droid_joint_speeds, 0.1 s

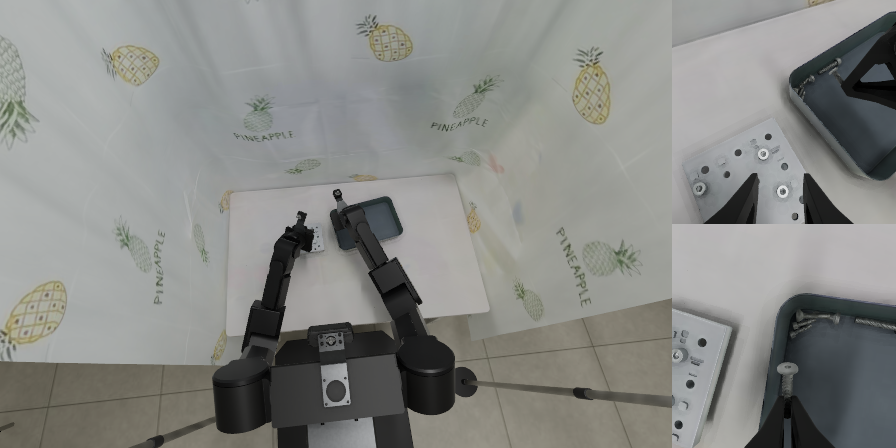R joints -36 4 26 -72 -24 -7 80, 556 -63 107, 34 23 -91, 33 -94 -12, 4. L joints 21 -4 -18 96 19 -4 -68, 503 53 159, 62 -40 -68, -46 -88 9, 25. Camera 30 -17 1292, 40 -2 -92, -10 -100 -2

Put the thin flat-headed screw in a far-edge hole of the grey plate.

[0.20, 0.30, -0.05, -0.15, -0.59, 0.97, -0.72, 1.00, 0.33, -0.09, -0.02, -0.36, 0.67, -0.58, -0.09, 0.74]
